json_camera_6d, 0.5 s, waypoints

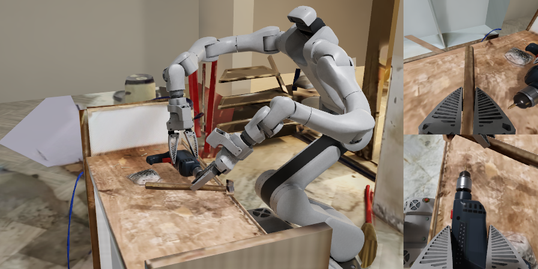R -67 94 1866, 12 99 4, -93 13 -35, 83. L -22 172 1627, -69 64 34, 12 -35 93, 26. Camera 828, 0 -94 -34
{"right": {"position": [-0.067, 0.094, 1.866], "rotation": [0.350, -0.009, -0.937, -0.928, 0.130, -0.348], "gripper": 0.083}, "left": {"position": [-0.022, 0.172, 1.627], "rotation": [-0.716, -0.678, -0.165, 0.121, -0.354, 0.927], "gripper": 0.026}}

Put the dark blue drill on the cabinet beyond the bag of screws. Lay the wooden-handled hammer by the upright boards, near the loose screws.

{"right": {"position": [-0.050, 0.111, 1.803], "rotation": [0.347, -0.023, -0.937, -0.930, 0.124, -0.347], "gripper": 0.042}, "left": {"position": [-0.017, 0.148, 1.600], "rotation": [-0.714, -0.681, -0.162, 0.118, -0.345, 0.931], "gripper": 0.000}}
